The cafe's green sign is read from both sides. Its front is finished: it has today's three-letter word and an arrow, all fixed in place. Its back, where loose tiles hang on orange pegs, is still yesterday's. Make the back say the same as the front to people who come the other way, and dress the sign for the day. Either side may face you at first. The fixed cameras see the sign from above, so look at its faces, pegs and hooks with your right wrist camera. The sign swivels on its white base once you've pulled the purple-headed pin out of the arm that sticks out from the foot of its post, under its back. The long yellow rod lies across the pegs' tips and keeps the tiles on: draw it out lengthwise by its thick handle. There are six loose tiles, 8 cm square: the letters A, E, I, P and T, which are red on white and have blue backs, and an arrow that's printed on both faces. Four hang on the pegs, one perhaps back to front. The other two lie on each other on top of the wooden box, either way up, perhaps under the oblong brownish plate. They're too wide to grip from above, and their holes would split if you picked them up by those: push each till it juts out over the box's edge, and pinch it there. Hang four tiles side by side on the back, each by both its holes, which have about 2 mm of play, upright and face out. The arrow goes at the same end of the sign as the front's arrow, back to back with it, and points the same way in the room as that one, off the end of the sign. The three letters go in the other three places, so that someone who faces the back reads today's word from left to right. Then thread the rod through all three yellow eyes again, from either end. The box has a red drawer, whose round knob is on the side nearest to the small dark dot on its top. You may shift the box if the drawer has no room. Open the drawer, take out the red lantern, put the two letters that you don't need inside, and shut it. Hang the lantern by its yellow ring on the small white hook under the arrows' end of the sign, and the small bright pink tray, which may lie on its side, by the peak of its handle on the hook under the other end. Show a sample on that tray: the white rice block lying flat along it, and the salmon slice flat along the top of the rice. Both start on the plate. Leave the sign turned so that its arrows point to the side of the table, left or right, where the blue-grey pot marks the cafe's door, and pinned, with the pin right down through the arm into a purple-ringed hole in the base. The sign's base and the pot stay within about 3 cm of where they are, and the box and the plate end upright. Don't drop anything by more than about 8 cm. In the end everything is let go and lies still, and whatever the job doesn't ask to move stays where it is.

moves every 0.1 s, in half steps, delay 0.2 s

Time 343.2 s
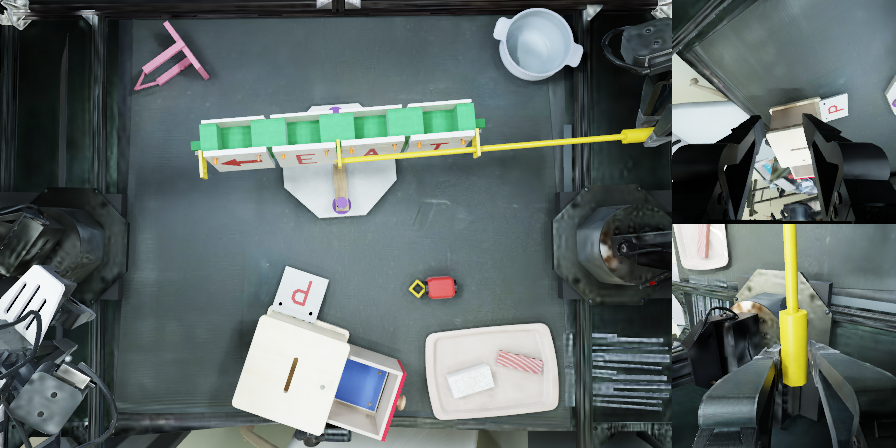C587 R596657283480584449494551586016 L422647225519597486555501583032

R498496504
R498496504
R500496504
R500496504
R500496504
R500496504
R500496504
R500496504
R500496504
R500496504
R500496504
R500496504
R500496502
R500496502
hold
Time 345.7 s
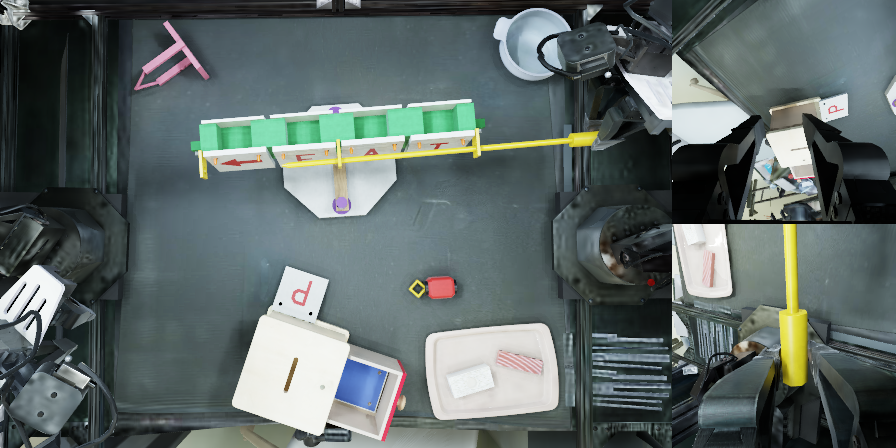C587 R578657282481584448494551586016 L422647225519597486555501583032

R458498500
R458500500
R454500499
R470498501
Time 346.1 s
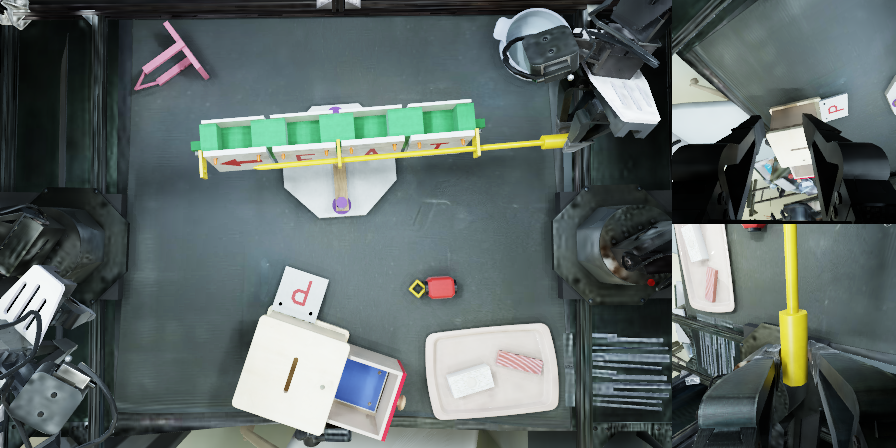C587 R569657281482584448493551585016 L422647225519597486555501583032

R476498502
R478498500
R476498500
R478498502
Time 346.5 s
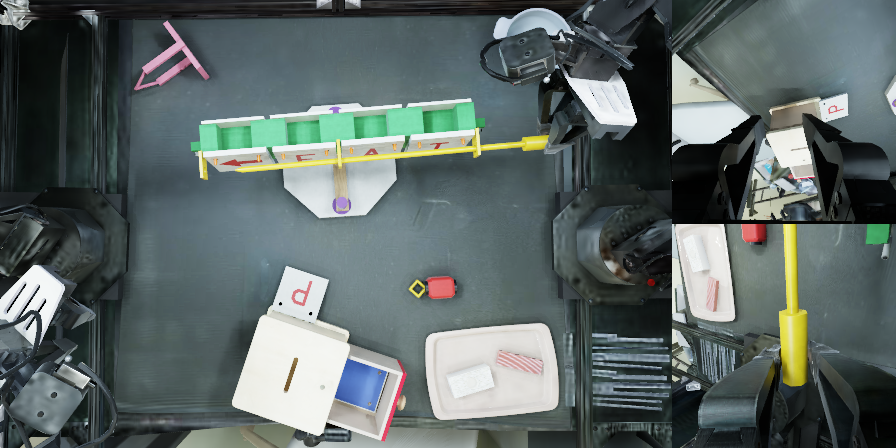C587 R564657281482584448493551585016 L422647225519597486555501583032

R480498502
R480498500
R480498502
R484498502
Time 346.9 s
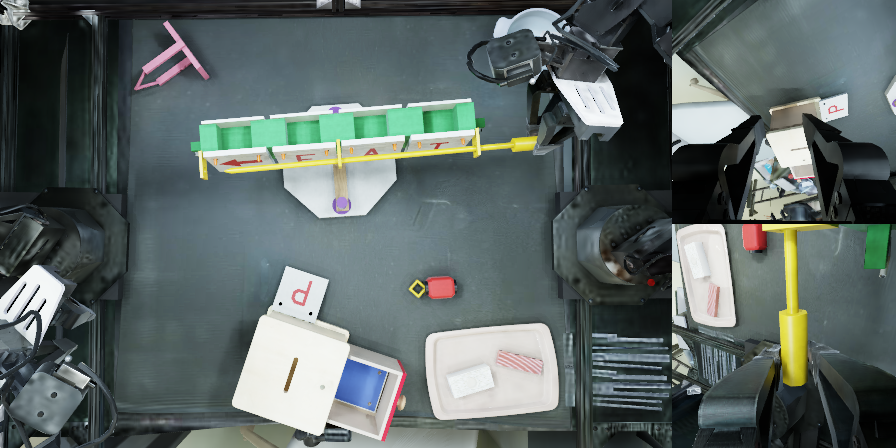C587 R561657281482584448493551585016 L422647225519597486555501583032

R490498503
R496498502
R498498502
R498498502
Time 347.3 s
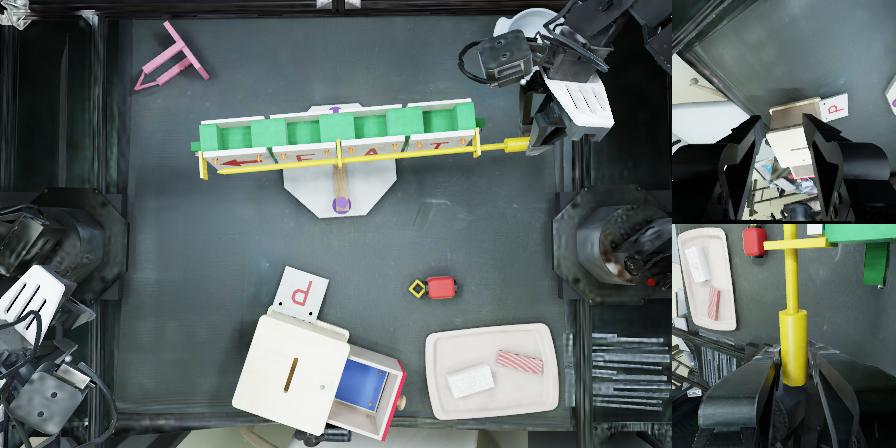C587 R558657280482584448493551585016 L422647225519597486555501583032

R498498502
R498498502
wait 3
R494498501
R488498501
R488498499
R486500499
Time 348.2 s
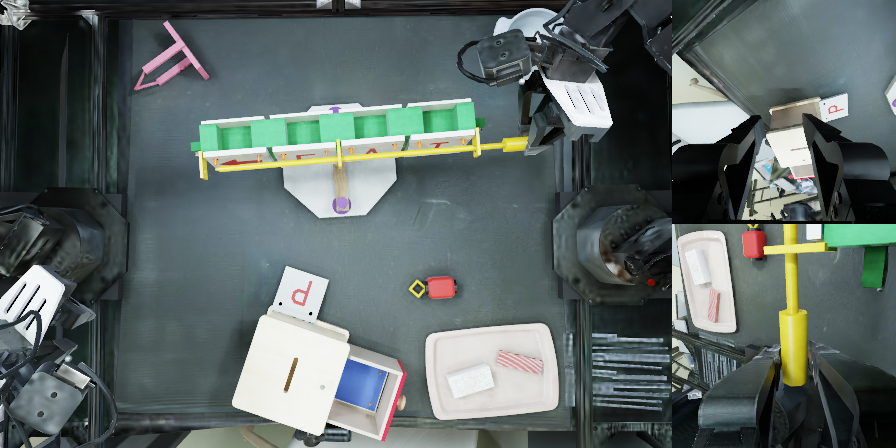C587 R558657280481584449493551586016 L422647225519597486555501583032

R482500498
R484502498
R484502496
R484500496
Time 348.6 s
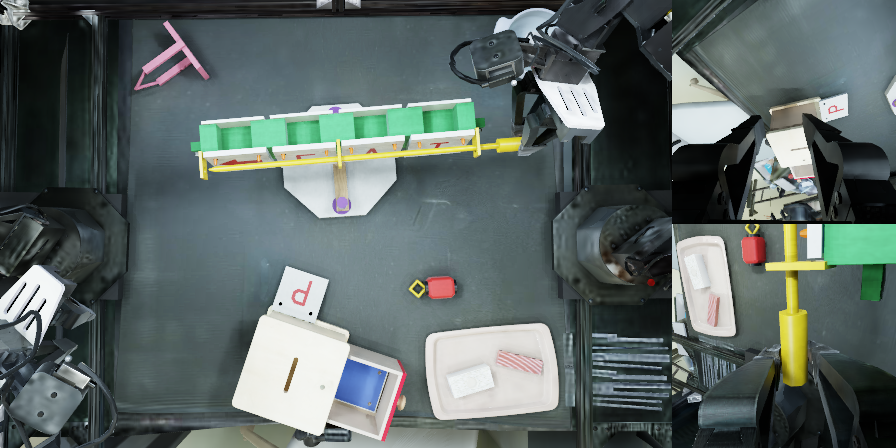C587 R556657280481584449494550586016 L422647225519597486555501583032

R486500497
R486500497
R484500496
R484500496
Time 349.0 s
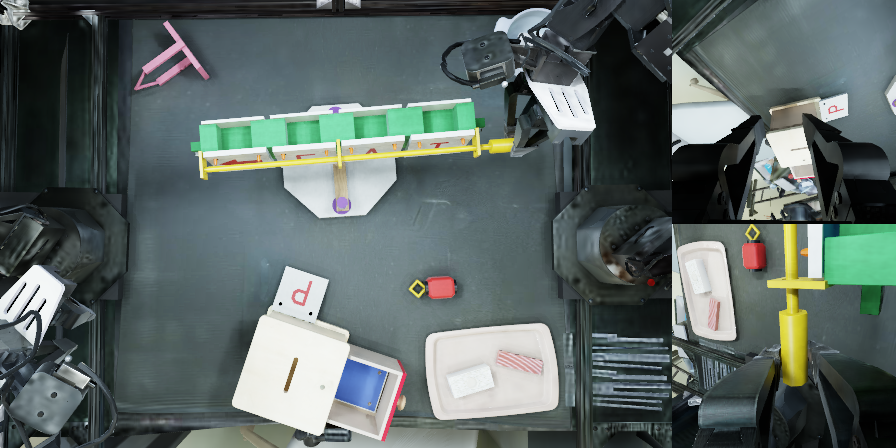C587 R553656280481584449494550586016 L422647225519597486555501583032

R484502494
R483500494
R484500496500498498490
R490500497
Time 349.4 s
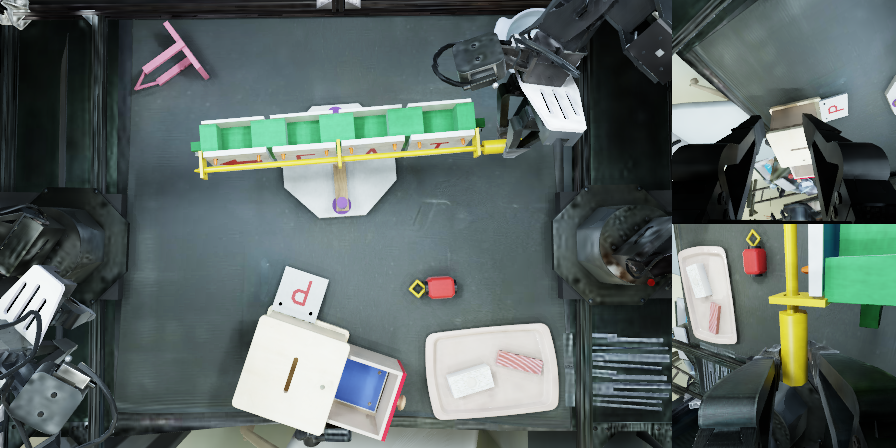C587 R551657280481584450494550586016 L422647225519597486555501583032

R496502498
hold
hold
hold
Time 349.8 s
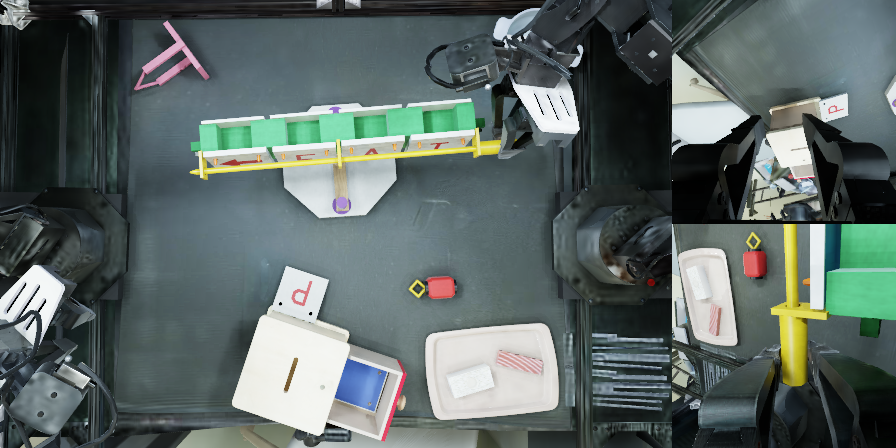C587 R550656279482584450494550586016 L422647225519597486555501583032

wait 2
R498500498498498500520 L523498529504496500496
R498502498498498500520 L546498557508492501500
R498500498500500500516 L562494577506488501492
L564492581502486500494
R507474515 L564490583498486498491
R513450529 L564488583495488493493
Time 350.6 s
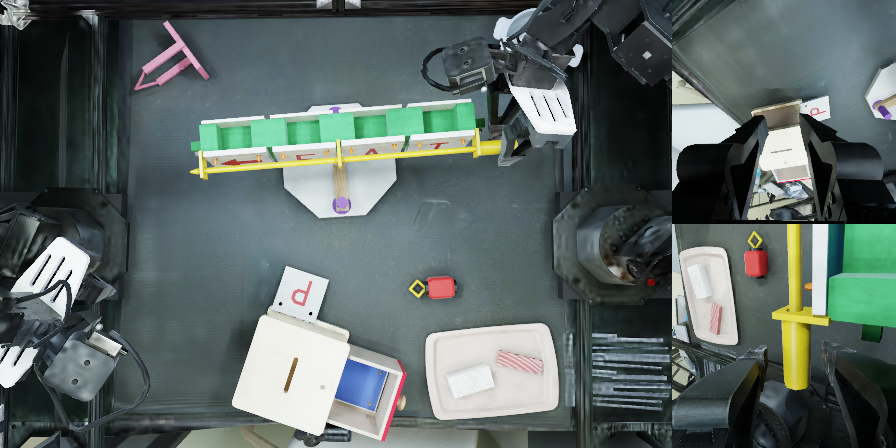C587 R549657279483584449493551586035 L430648234519598490552498585025

R525446533505508494500 L565488587493490489491
R535452530509518489500 L567488589491492487494
R549474509522534478500 L565488593490492483493
R561488492531548471500 L564488597488492479495
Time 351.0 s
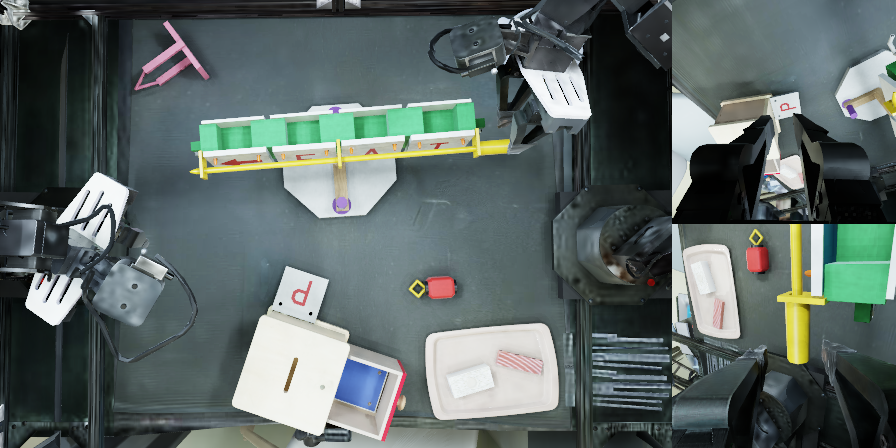C587 R551650282483585451496550587035 L441647250522597489547499588014

R558514464535556473500 L562488603485490474500
R550536443533558477500 L561486607481488470500
R525562416523546492505 L562488615480486464500
R502580402514534505505 L562488623478486458500
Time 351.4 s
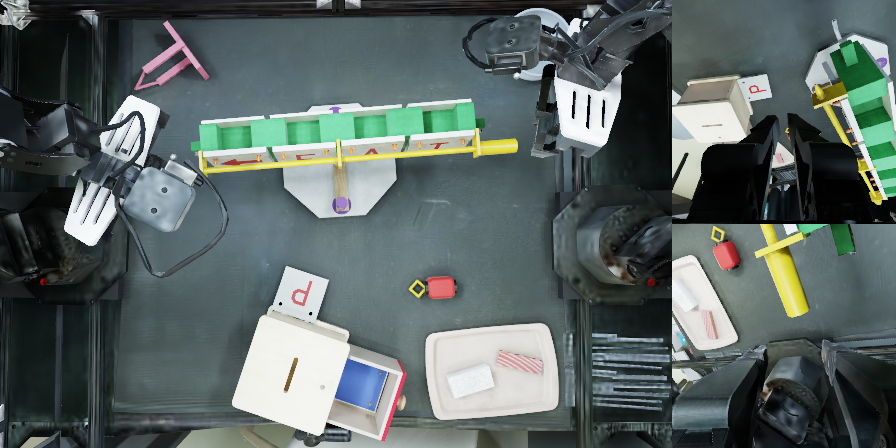C587 R559649279486595471531532590035 L452646268534592483543501591006

R474592397506516519500 L543484625481488454500
R456598399503506528500 L525478625485488452500
R438596417504498537500 L513492590492492465500
R430590434508492543500 L507508549494494477500
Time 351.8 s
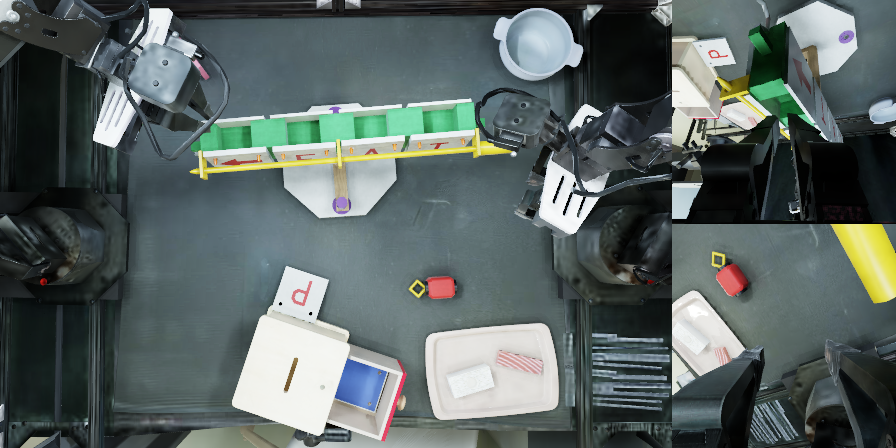C587 R557661262476596483546527585040 L461647290556579475536503593006

R425582462513492546500 L517528510497500488500
R424576480518494544500 L521544494499500494500
R426570498522496542505 L523554488
R431568509524498539505 L524558482
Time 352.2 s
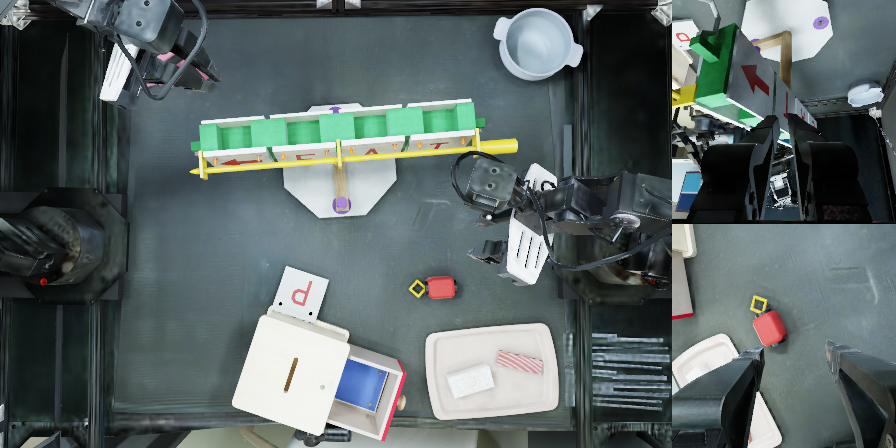C587 R544675251451586486533533588040 L462650300566572476533502595006

R438562520528500537500 L518534484
R443560528531504535500 L509512489
R450554535533506532500 L505500490
R454550537533508530500 L503496490
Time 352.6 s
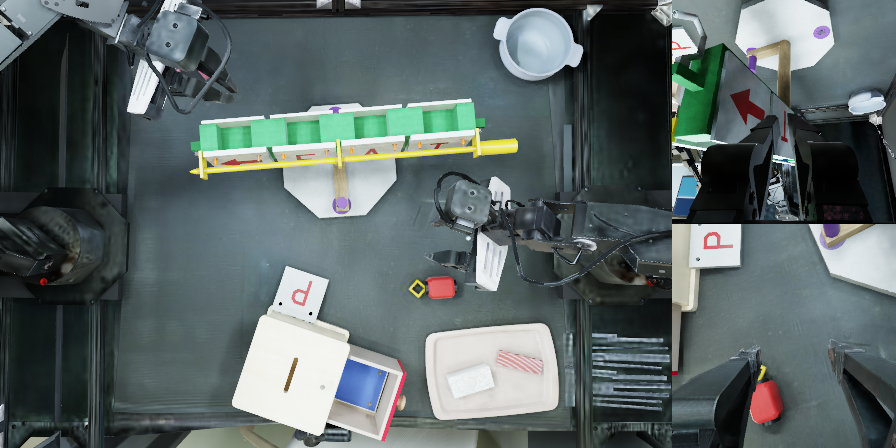C587 R530685252431572497524527593044 L465659299566572477532501595006

R460544540535512530500 L503494490
R464540540537514530500 L503494490
R466536539534512526500 L503494490
R464532536530508519500 L503494490
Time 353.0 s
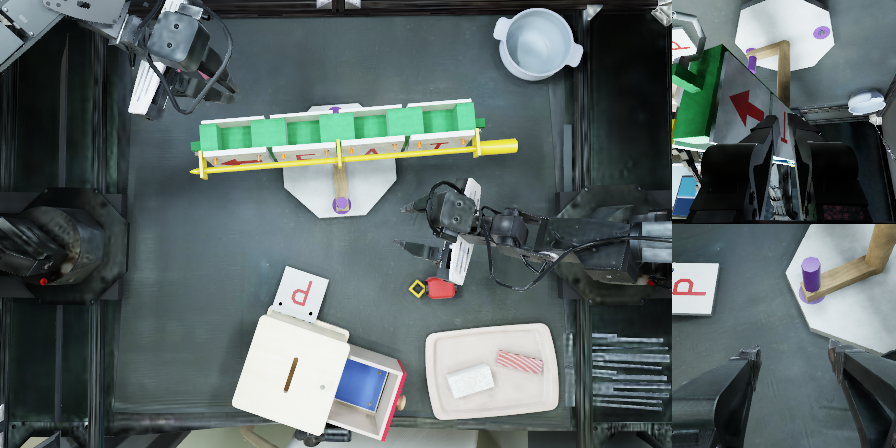C587 R520692257418556514525513596044 L465659299566572477532502595006

R457534532519504510500 L503496490
R443532526510502505500 L503496494
R462520520 L500496496
R484506516 L500496496
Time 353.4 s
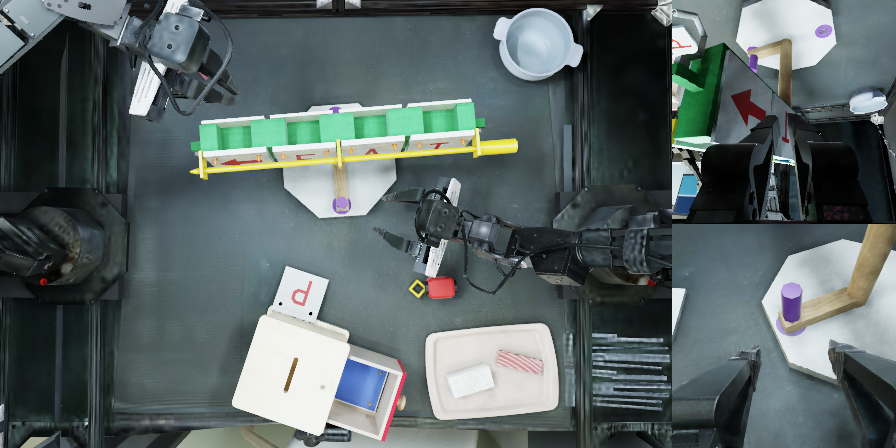C587 R514697262414545525528501596044 L465659299566571476532502595006

R497498512 L500496496
R501498510 L500494496
R503498510 L502494496
R503498510 L502494496
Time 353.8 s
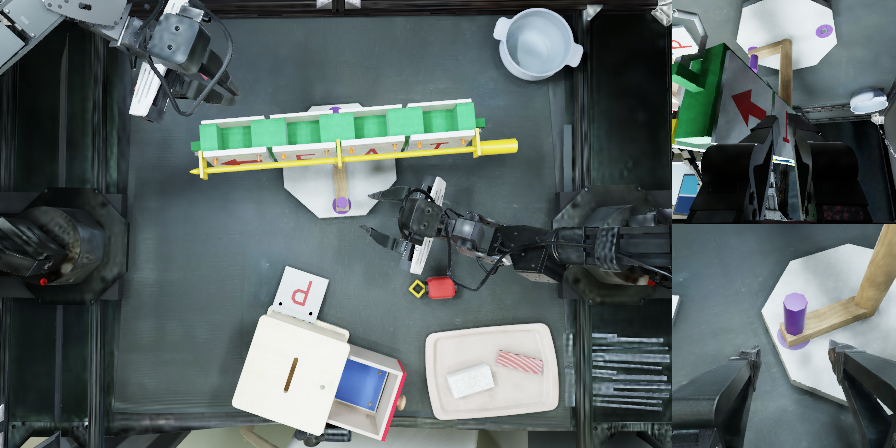C587 R508700263414544525528501596044 L465659299566571476533502595006

R503496510 L502494496
R503498510 L502494496
R503496510 L500494496
R503498510 L500494498
R503498510 L500494498
R503496510 L500494498
R503498510 L500494498
R503498510 L500494498
R503498510 L500496498
R503498510
R503498510
R503498508
R504500504
hold
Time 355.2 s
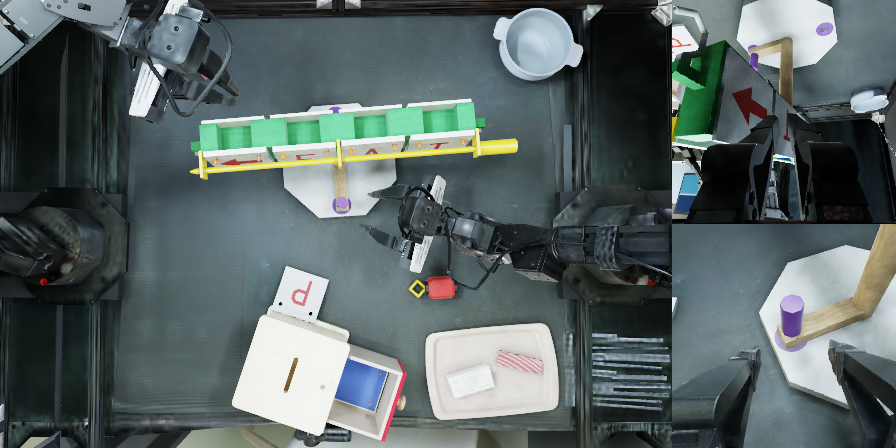C587 R508700264414544525529500596044 L466658298566571476533502594006

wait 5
R485508507
R471516507
R469512507
R469510507
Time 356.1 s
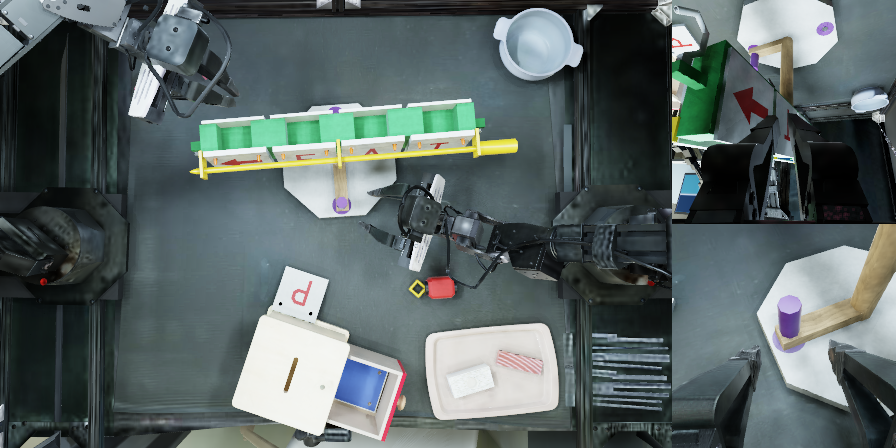C587 R507701265414544526529500596044 L466658298566571476533502594006

R469508507
R471508507
R477504504
R480502502
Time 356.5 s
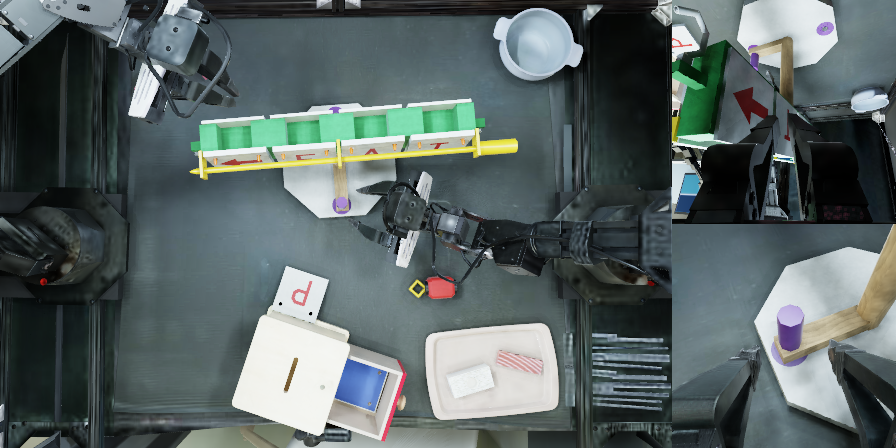C587 R503703266414544526529500596044 L466658298566571476533502594006

R479502504
R477502506
R479504506
R479502504
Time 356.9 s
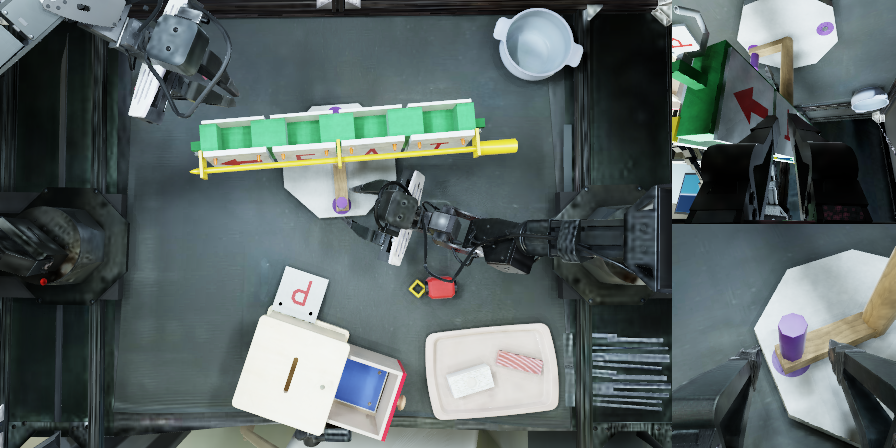C587 R500705267414544526529500596044 L466658298566571476533502594006

R484498502
R490498501
R494498499
R494496499
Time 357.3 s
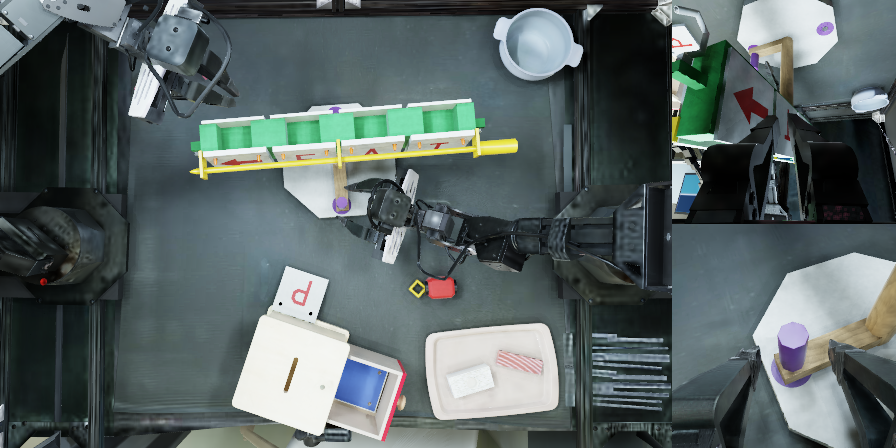C587 R498705267414544526529500596044 L466658298566571476533502594006

R494496499
R494496499
R494496499
R494496499
R494498499
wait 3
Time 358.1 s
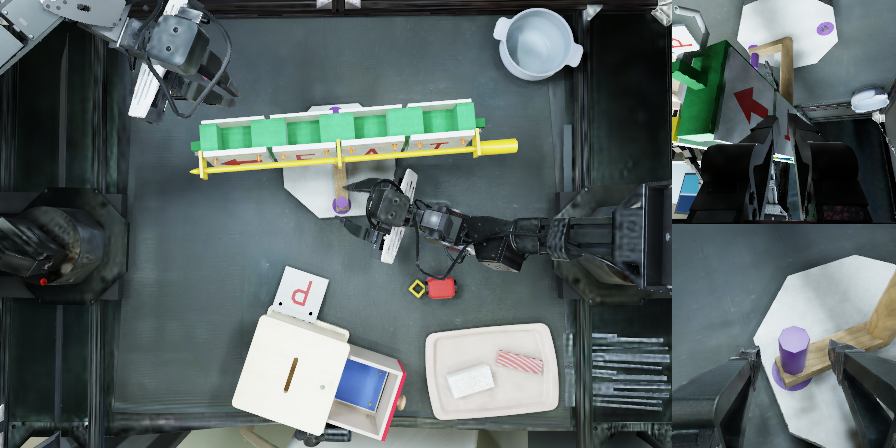C587 R498705267414544526529500596044 L466658298566571476533502594006

hold
R500500500500498500460
R500500500500498500460
R500498500500500500470
R500498502500500500482
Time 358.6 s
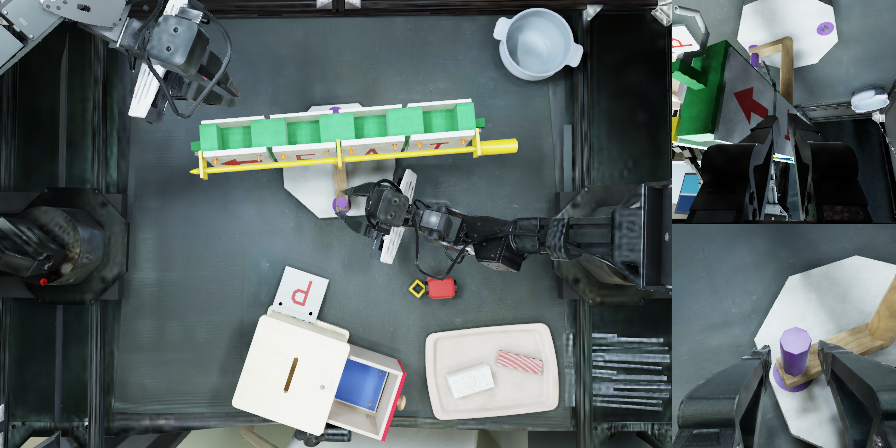C587 R498705267414544525528500596024 L466658298566571476533502594006

R500498502500500500482
R502500502500500500482
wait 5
R502492502
R502486502
R502480502
R502476502
R500480502
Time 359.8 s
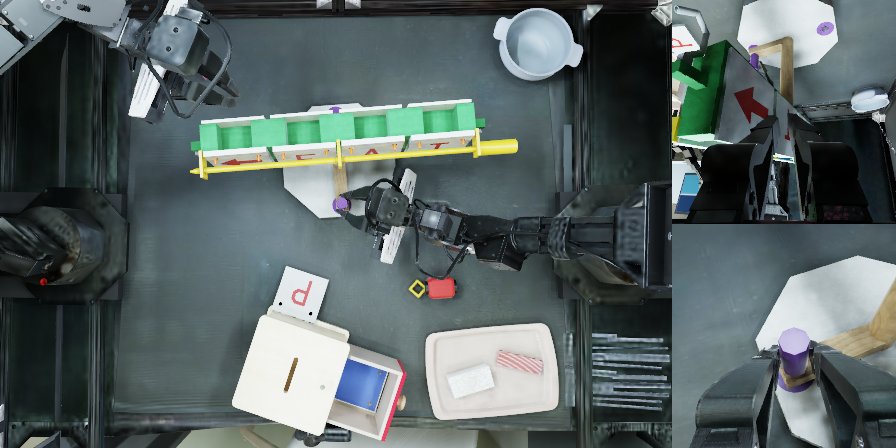C587 R498705267414544525528501596018 L466658298566571476533502594006

R500488502
R500492500
R500490500
R500490500
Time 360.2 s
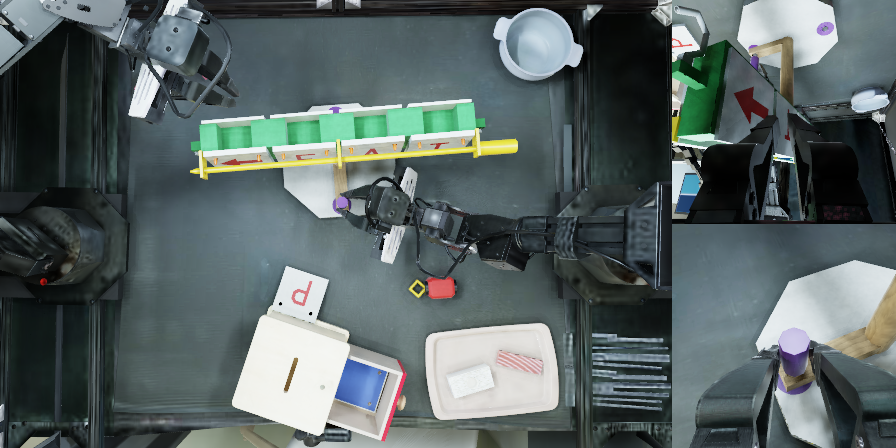C587 R498703267414545525528501596018 L466658298566571476533502594006

R500492500
R500492500
R500492500
R500492500
R500492500
R500492500
R500492500
R500492500
R500492500
R500490500
R500494500
R500496500
R500496500
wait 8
R512500503
R524502504
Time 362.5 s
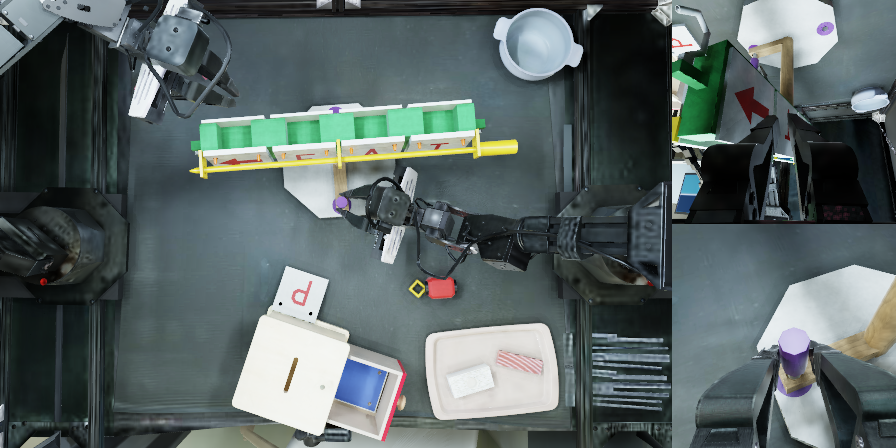C587 R498702267414544525528501596018 L466658298566571476533502594006

R531504509500498500490
R537508512
R527508511498500498522
R517510508498500496522
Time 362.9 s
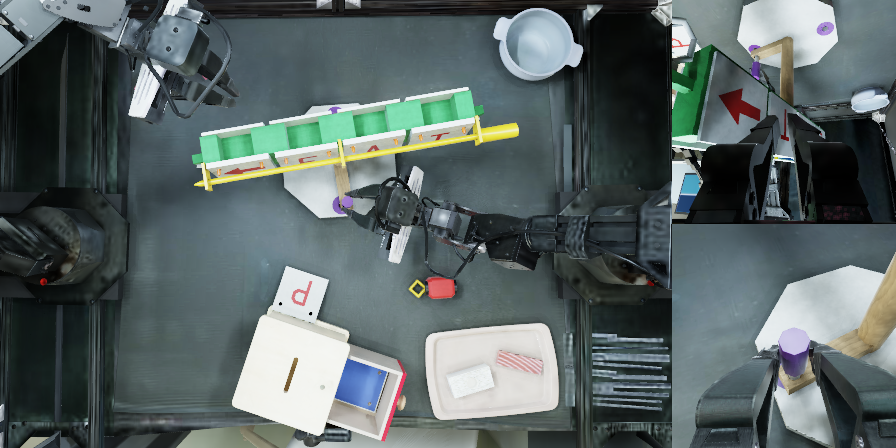C587 R500701267413542524527500596018 L466658298566571476533502594006

R508508505498500498517
R504510496
R505510494
R505512494
